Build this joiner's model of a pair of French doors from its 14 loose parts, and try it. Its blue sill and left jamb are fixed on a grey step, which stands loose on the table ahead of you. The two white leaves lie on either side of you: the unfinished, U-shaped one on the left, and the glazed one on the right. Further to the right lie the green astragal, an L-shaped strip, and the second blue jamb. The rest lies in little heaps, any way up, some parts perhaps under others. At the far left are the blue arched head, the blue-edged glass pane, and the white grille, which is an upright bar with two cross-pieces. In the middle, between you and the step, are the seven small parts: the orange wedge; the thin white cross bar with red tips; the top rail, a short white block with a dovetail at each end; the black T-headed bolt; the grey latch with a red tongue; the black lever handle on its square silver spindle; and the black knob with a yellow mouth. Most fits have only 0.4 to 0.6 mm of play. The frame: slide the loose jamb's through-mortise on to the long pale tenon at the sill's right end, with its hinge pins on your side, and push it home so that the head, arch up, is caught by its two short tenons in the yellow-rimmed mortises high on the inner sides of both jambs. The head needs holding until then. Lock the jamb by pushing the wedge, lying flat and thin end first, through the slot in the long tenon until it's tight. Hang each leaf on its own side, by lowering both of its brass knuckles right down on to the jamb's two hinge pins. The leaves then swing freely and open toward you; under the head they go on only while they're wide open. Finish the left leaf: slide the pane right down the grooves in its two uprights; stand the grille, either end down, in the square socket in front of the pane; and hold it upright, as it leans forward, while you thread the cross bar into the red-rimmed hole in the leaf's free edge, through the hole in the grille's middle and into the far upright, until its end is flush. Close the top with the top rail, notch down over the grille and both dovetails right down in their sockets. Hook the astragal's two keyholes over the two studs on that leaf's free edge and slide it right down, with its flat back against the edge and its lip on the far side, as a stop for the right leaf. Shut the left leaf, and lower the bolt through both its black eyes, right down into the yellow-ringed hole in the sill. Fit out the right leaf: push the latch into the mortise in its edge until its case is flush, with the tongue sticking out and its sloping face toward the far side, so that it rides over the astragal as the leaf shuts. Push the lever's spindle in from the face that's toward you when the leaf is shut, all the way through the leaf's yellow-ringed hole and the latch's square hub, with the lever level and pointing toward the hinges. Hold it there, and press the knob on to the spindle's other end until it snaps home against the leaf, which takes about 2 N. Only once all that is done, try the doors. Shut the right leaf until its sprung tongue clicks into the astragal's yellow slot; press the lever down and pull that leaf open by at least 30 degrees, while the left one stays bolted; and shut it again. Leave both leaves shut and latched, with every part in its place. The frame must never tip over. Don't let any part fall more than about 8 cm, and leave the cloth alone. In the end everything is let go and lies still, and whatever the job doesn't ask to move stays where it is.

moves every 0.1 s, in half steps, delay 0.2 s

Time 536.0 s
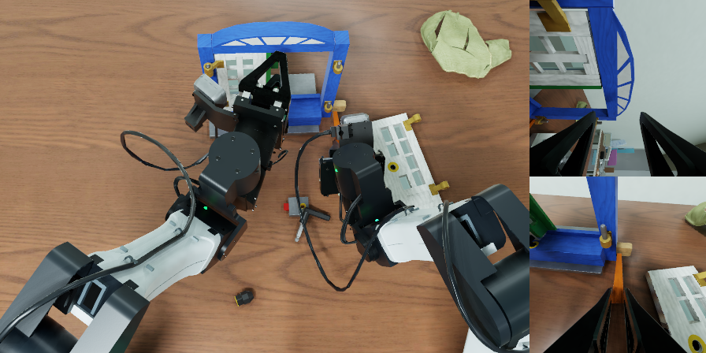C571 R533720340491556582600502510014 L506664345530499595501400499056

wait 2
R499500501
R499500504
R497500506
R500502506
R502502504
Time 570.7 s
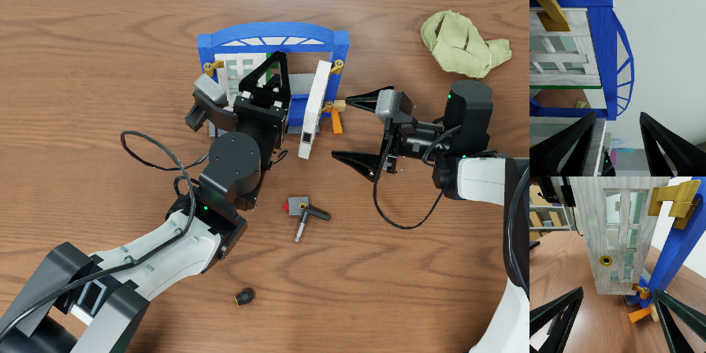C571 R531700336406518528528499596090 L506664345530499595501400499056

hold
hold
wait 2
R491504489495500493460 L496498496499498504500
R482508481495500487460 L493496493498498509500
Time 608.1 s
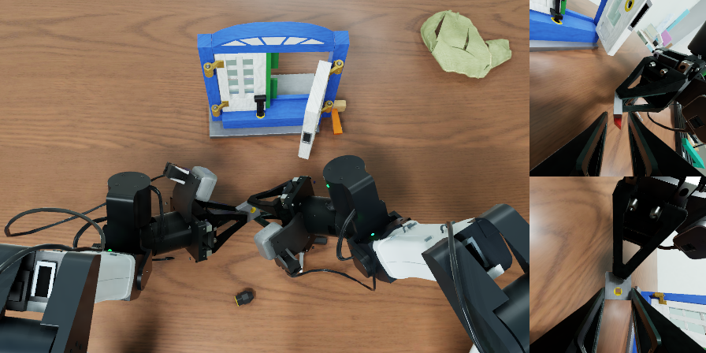C571 R496714307415547525474423559032 L493710307586538534551441437025

L500498500503500500476
L500498500503500500476
L499500499500500500492
L499502499500500500492
L499500499500500500492
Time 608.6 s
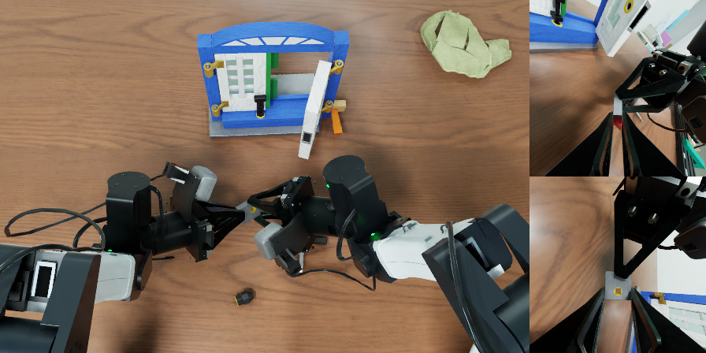C571 R496714307415547525474423559032 L493710307586538535551441437010

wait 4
R500500500499500501515
R500500500499500501515
R499500499499500501513
hold
hold
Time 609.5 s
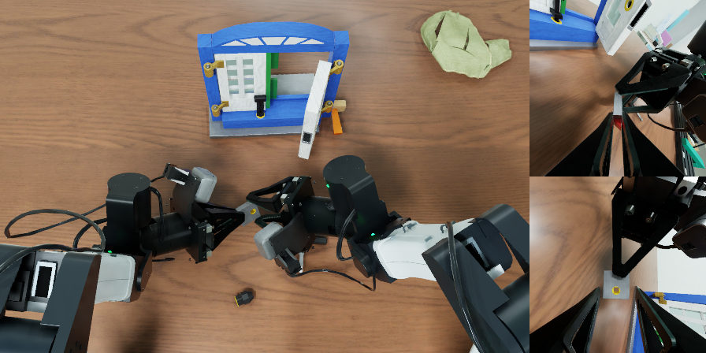C571 R496714307415547525475423559045 L493710306586538534551441437010

hold
R515494498 L500498503
R534488496
R530488497501500499500
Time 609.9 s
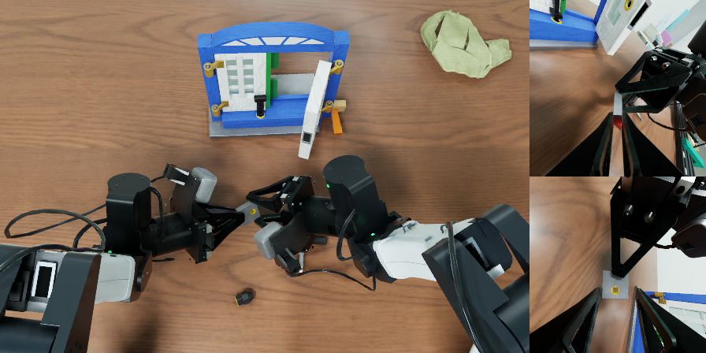C571 R496714307415547525475424559045 L493710306586538534551441437010

R528482496
R525486490
R528486490
R524486495
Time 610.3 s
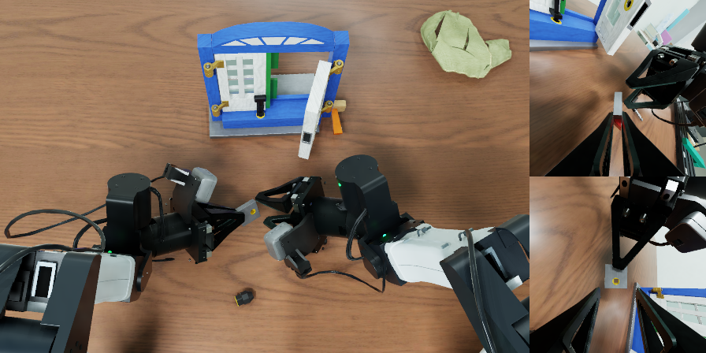C571 R500712306416547525475424560045 L493710306586538534551441437010

R518492495
R518494495
R518496495
R520494496
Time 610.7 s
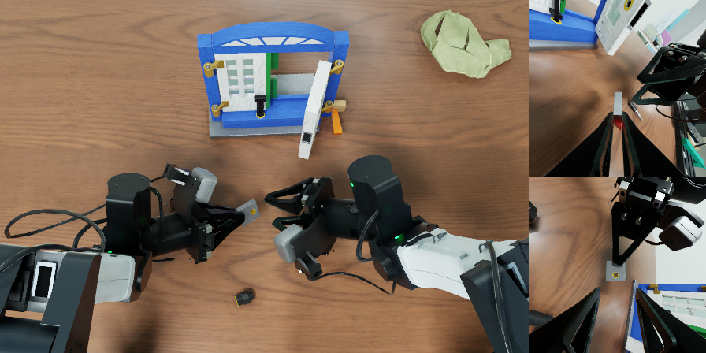C571 R504709305415547525475424560045 L493710306586538534551441437010

R520492496
R514496496
R508498497
R504502498
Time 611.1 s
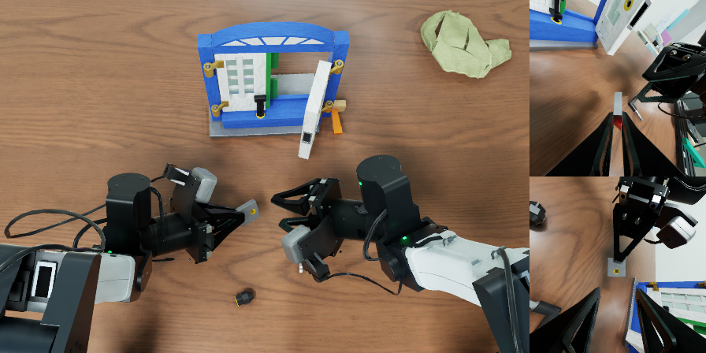C571 R506708304416547525475424560045 L493710306586538534551441437010

R506502500
R506502500
R506502500
R504500501
hold
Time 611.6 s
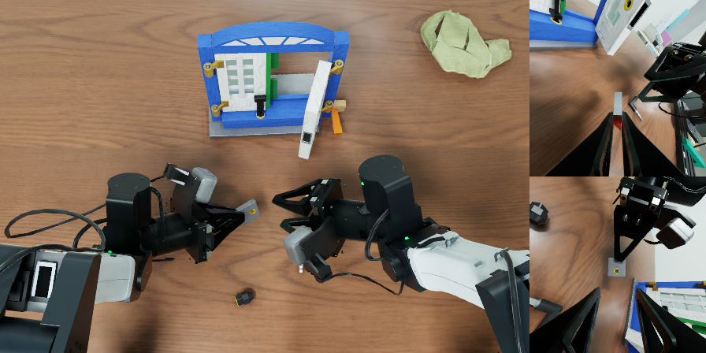C571 R507708304415547525475424560045 L493710306586538534551441437010

hold
hold
hold
R513498501494508500500 L510488498507498507492
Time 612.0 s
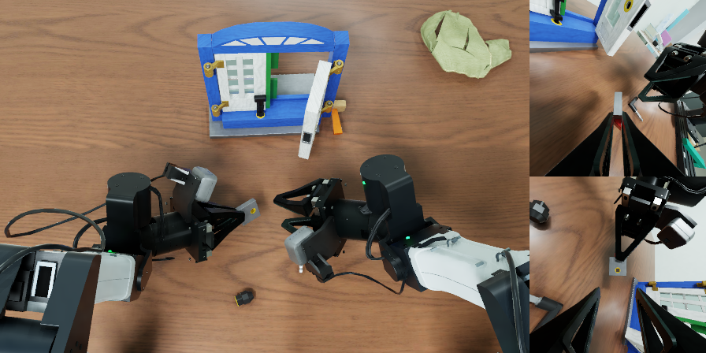C571 R507708304415547525474423559045 L493710306586538534551442437010

R524496500490516502500 L518478498515494516492
R541494499483528504500 L529458516528488523492
R550496502478536504500 L534448534537480528492
R558496504472542504500 L532452542537470528492
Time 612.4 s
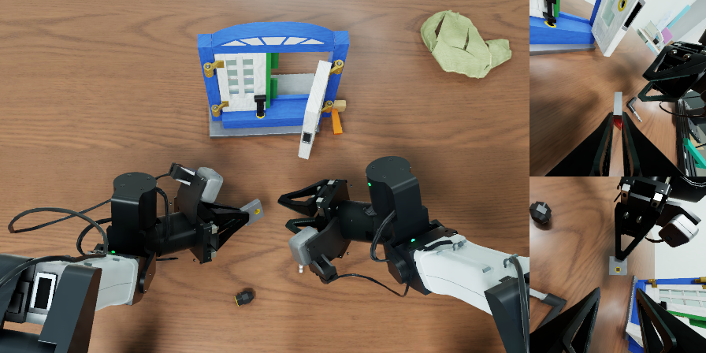C571 R509707303416547527477424561045 L496708306585539535552446434010

R561496507470546503500 L529450551538462526492
R563494508470548503500 L524452551539456522492
R563494508472548504500 L521454549539454519492
R564496510471550506500 L515468546533452517492
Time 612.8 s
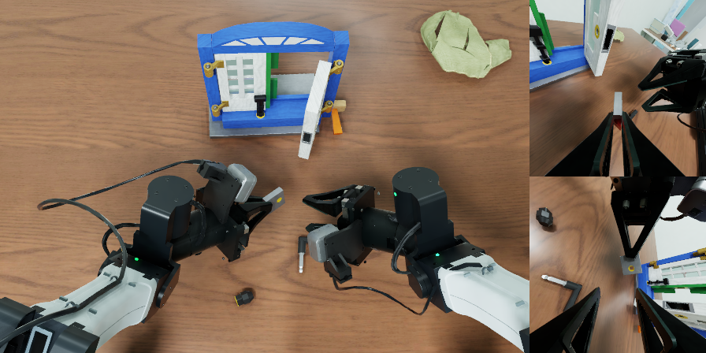C571 R518705302421550536491432573045 L505701308578542547561468428010

R566498508471550506500 L512480546532452515492
R566490511473552506500 L508480545529454510492
R566482517475552507500 L505484539526454507492
R569484514475552507500 L500480535523458505492
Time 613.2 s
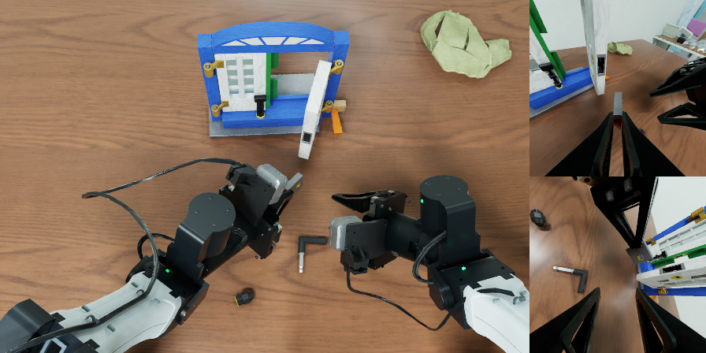C571 R528703302430554546510443582045 L512696311567537564572486432010

R567488512473550506500 L499478531521462503492
R546488515483536504500 L490484526516468501492
R539488516487532502500 L490486520511472499492
R536488517489530503500 L491488516510476498492
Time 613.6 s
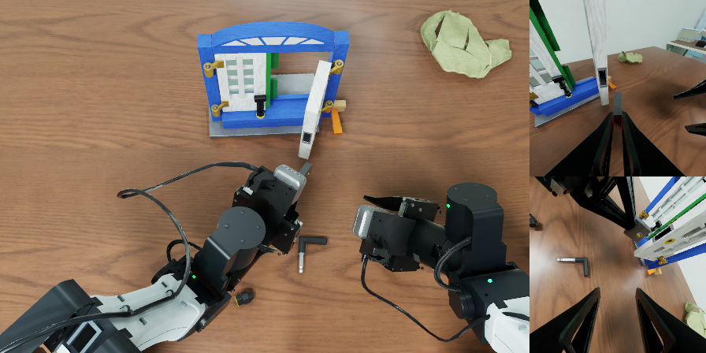C571 R538702301440560553530456584045 L515695314557530576581496441010

R538484518490530502500 L495486514510480498492
R534482520493526502500 L495488512508482497492
R529480521494522500500 L495488512508482497492
R525474523497520500500 L496488510508482497492
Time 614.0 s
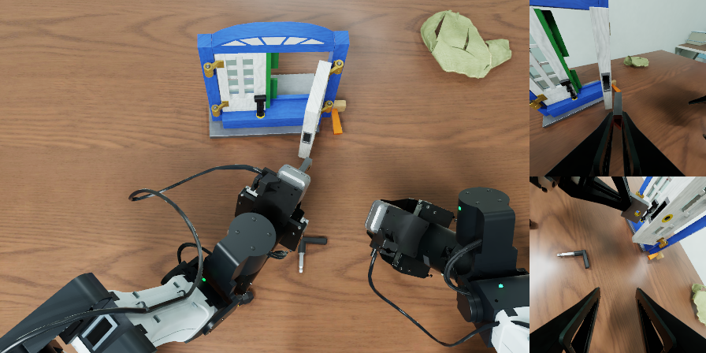C571 R543703299446565554542464584045 L516694316551527582585499447010

R524472524499520501500 L498488511508482497492
R521472524501518501500 L496490510508482497492
R515476525501514501500 L496488510508484497492
R511478524503510500500 L496488510508484497492
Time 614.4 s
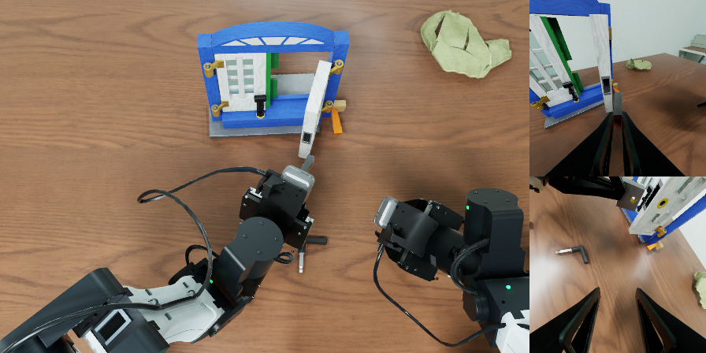C571 R546703299450567555548468582045 L517693316548524584587500450010

R508478524503508500500 L495488509507486495492
R507478522504508498500 L495490506504488498492
R507478522504508498500 L492492506503488497492
R507478522504506498500 L493492505503490497492
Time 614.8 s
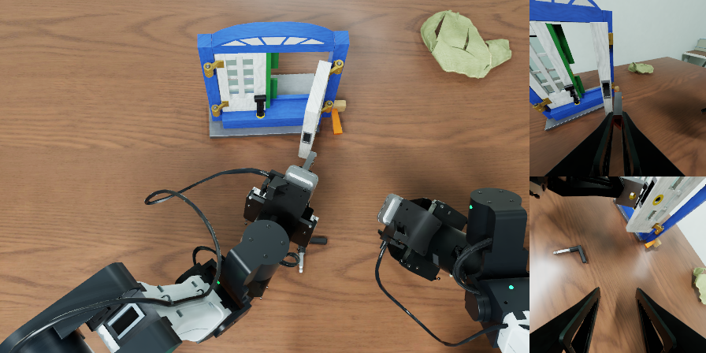C571 R547703299451567556550469581045 L518692317545521587588501453010

R504484517 L492494503501492499492
R502494510 L494496503501492499492
L494496503501494499492
L496496502
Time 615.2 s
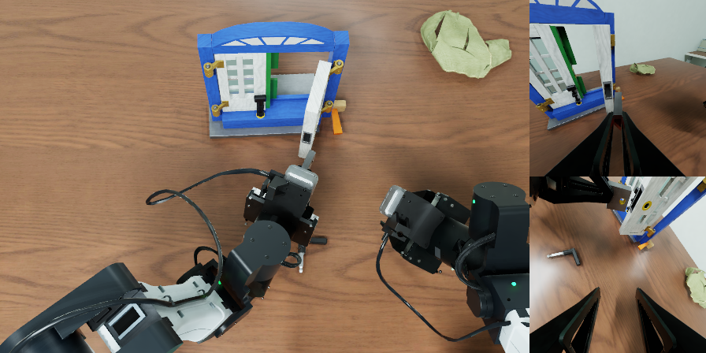C571 R548700302453566559552467579045 L517692317544520588589501455010

L496498502
hold
hold
hold
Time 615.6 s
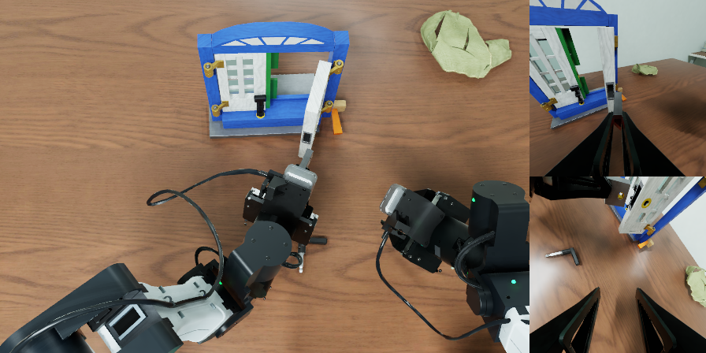C571 R548700302454566559553468579045 L517691318542520589590502457010

hold
L500500506
L499500510
L499502513
L501504514
L498506517500500500492
L497506516
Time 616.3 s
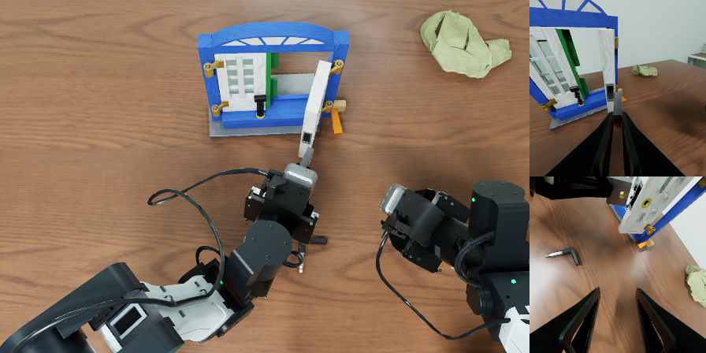C571 R548700302454567558553468579045 L517691318542519589590501457010

L496504513
L496504510
L496502507
L496504507
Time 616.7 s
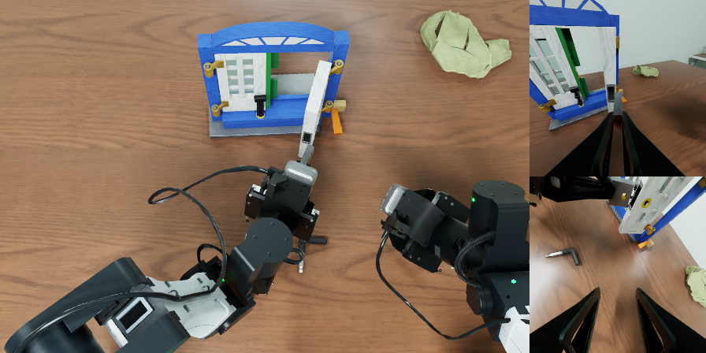C571 R548700302454567558553468579045 L517691319541518589591501458010

L496504507
L497504506
hold
hold
hold
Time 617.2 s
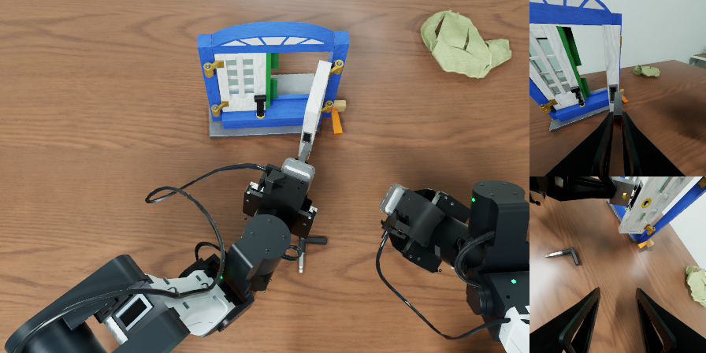C571 R548700302454567558553468579045 L516692320541519589591500458010

hold
hold
L497500506
L498502511
L499502510
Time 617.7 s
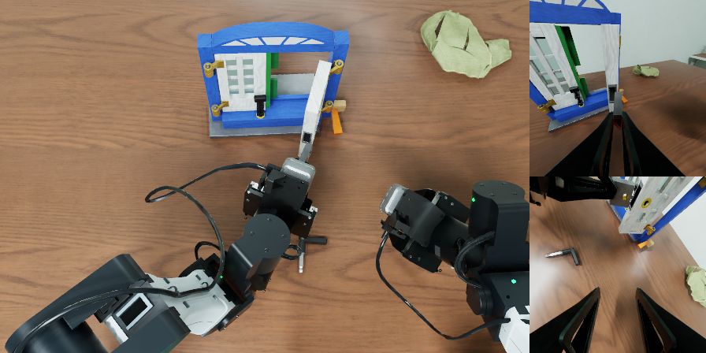C571 R548700302454567558553468579045 L517692321542519589591500458010

L499504510
L499504510
L499502507
hold
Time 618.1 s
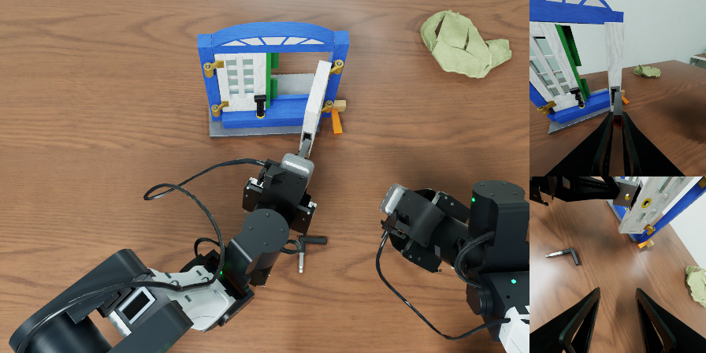C571 R548700302454567558553468579045 L516692322541519589591500458010

hold
hold
hold
L499500501
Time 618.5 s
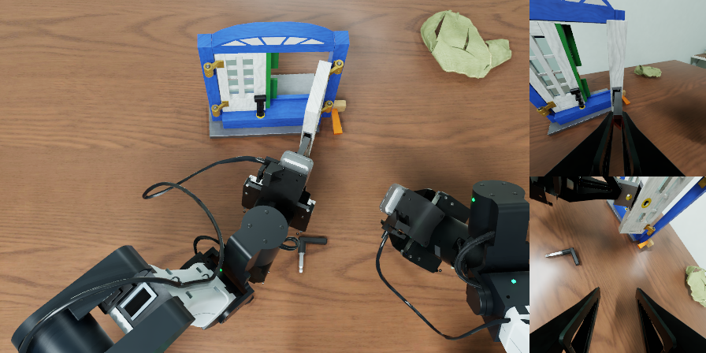C571 R548700302454567558553468579045 L516692323541519589591500458010

L499502504
L499502507
L499504507
L498504509
L498504509
L499502507
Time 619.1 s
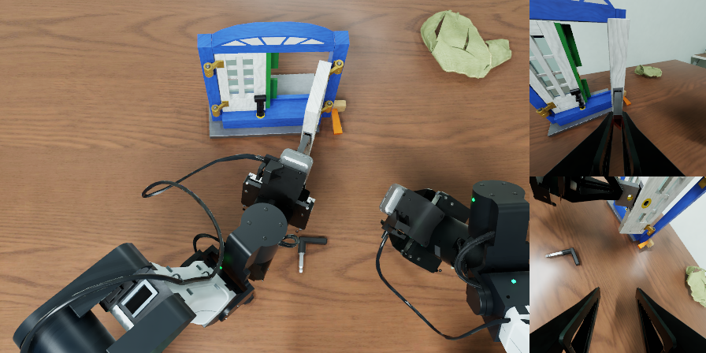C571 R548700302453566558553468579045 L516693324541519589591501458010

L500502506
hold
hold
hold
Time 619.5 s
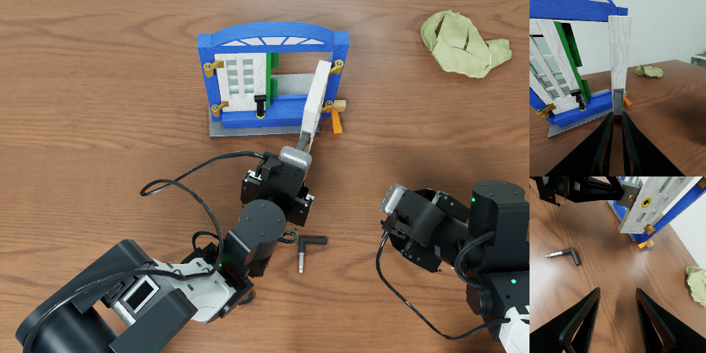C571 R548700302453566558553468579045 L516693325541519589591501458010

hold
L500496503
L500490503500502500492
L508480497500502497492
L515470492500502494492
L517470491498498493492
L512472492498494493492
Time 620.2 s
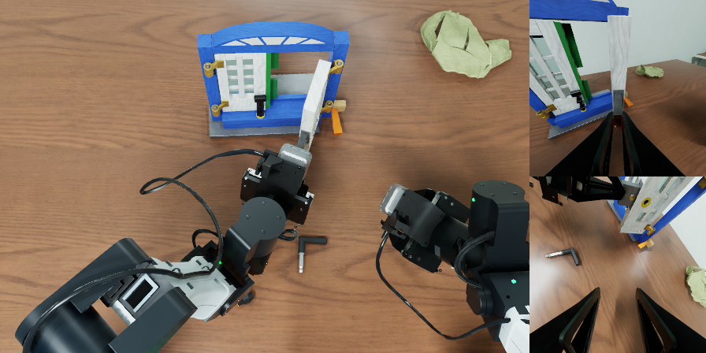C571 R548700302453566558553468579045 L516693326541520589591501458010

L511476494497492494492
L508480497496490496492
L507486498496490496492
L506490500493488496492
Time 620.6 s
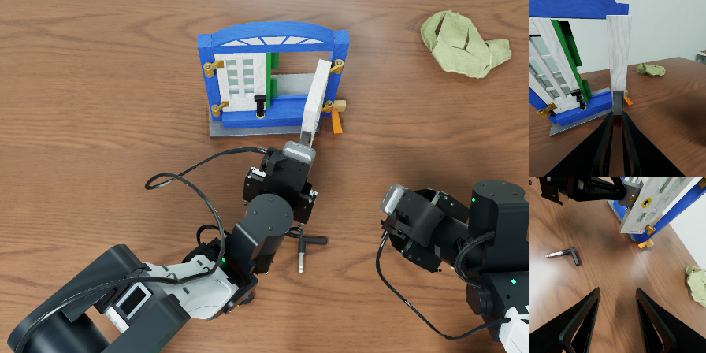C571 R548700302453566558553468579045 L516693326539523589592501460010

L504496498493488499492
L503498497493488499492
L500500494494490497492
L500500492494490497492
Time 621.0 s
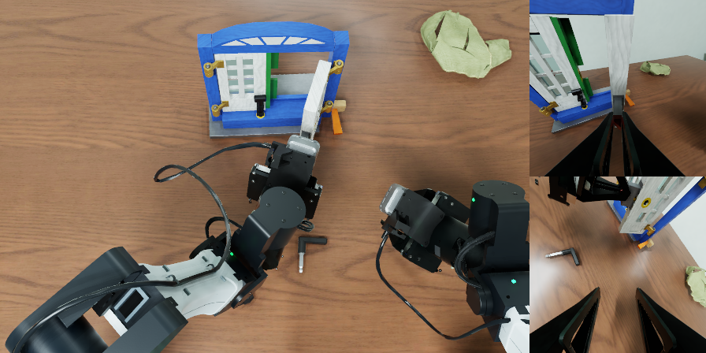C571 R548700302453566558553468579045 L517692327534527590593501464010

L499500489496492499492
L499500489499494499492
L499500489
L499500489
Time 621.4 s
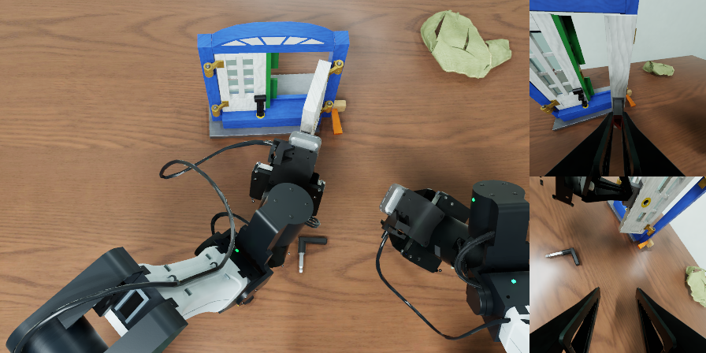C571 R548700302453566558553468579045 L517692328531528591595500468010

L498500490
L497500492
L497500494
L496500496
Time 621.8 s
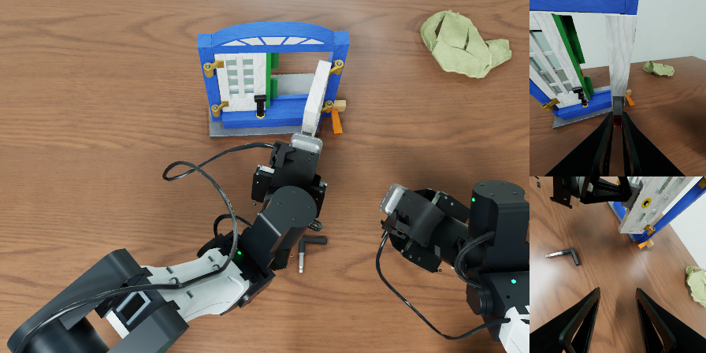C571 R548700302453566558553468579045 L517692327530528591595500469010

L497500497
L497500497
L497500497
L497500497
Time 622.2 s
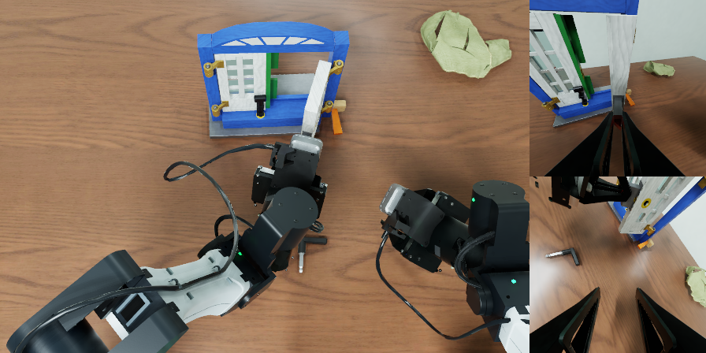C571 R548700302453566558553468579045 L517692327529529591595500469010

hold
hold
hold
hold
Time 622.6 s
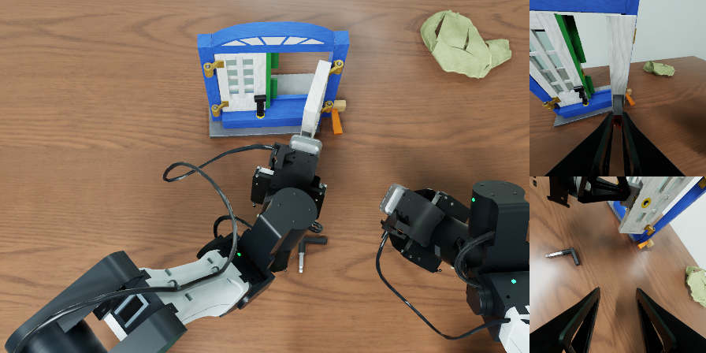C571 R548700302453566558553468579045 L517692327529529591595500469010

L496510504497500503492
L493518510496500504492
L494522513496498504492
L499516513
L504510514497500503492
L508504518499502501492
L511498521
L510498522
L511498524
L510498522
L508498521
L508498521
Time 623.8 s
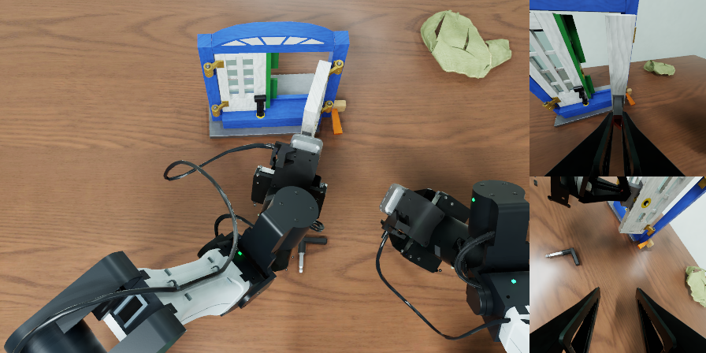C571 R548700302453566558553468579045 L517692327529529591595500469010

L508498521
L508498521
L506500517
L505500510
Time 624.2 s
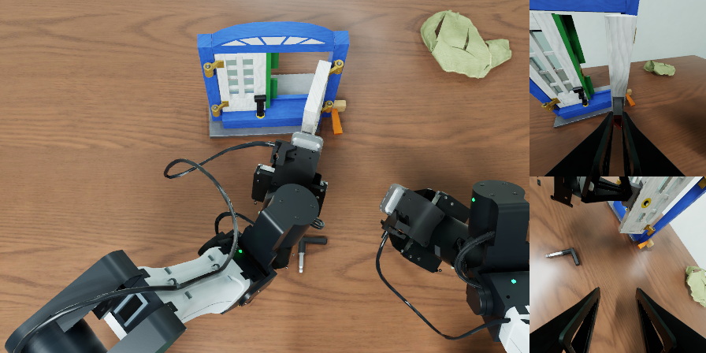C571 R548700302453566558553468579045 L518692328529530591595500469010

L503500506
hold
hold
hold
